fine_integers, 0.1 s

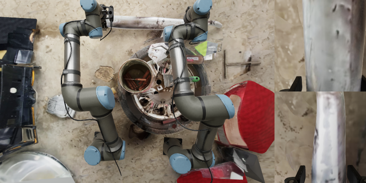R 913 -272 60, 17 -4 -98, -98 0 -17, 69. L 912 279 41, 17 -4 -98, -99 -1 -17, 88. Camera 479 -12 990, -7 4 -100, 7 -100 -4
91256,-27159,6030,-21442,21488,-2298,6921,91216,27886,4072,-21580,21434,-2322,8760

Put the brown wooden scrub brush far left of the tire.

90655,-27041,9539,-21540,21387,-2285,7887,90532,27918,7275,-21633,21482,-2291,8760
